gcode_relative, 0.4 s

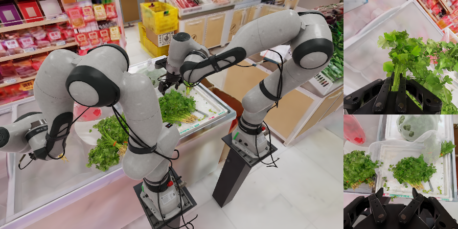R 336 28 295, 26 2 -96, 6 -100 -1, 87. L 402 689 175, 51 -11 -85, 50 -77 40, 19. Camera -370 440 941, 60 -36 -71, -52 -85 0

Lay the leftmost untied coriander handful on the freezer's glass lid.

T1 G91 G1 X-1.6 Y77.2 Z-76.1 A-0.1 B1.7 C0.8 S60.2
T2 G91 G1 X-0.8 Y30.9 Z-73.9 A0.0 B-0.1 C0.1 S18.0
